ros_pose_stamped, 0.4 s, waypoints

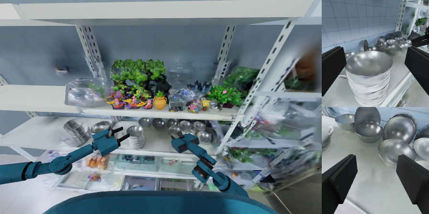R 512 -103 133, 79 34 -51, 42 -91 3, 48. L 471 231 222, 70 -70 -14, -70 -71 1, 72. Base. Camera 58 1 711, 81 0 -58, 1 -100 0
right_pose: {position: {x: 0.5124, y: -0.1028, z: 0.1325}, orientation: {x: -0.847, y: -0.193, z: -0.487, w: 0.091}}
right_gripper: {position: 0.0479}
left_pose: {position: {x: 0.4711, y: 0.2306, z: 0.2222}, orientation: {x: 0.701, y: -0.282, z: 0.604, w: 0.252}}
left_gripper: {position: 0.0720}
base: {forward: 0.0000, left: 0.0000, turn_left: 0.000}

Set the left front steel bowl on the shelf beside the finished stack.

right_pose: {position: {x: 0.5316, y: -0.1001, z: 0.1233}, orientation: {x: -0.845, y: -0.222, z: -0.477, w: 0.094}}
right_gripper: {position: 0.0401}
left_pose: {position: {x: 0.4711, y: 0.2305, z: 0.2224}, orientation: {x: 0.701, y: -0.282, z: 0.604, w: 0.253}}
base: {forward: 0.0000, left: 0.0001, turn_left: 0.000}
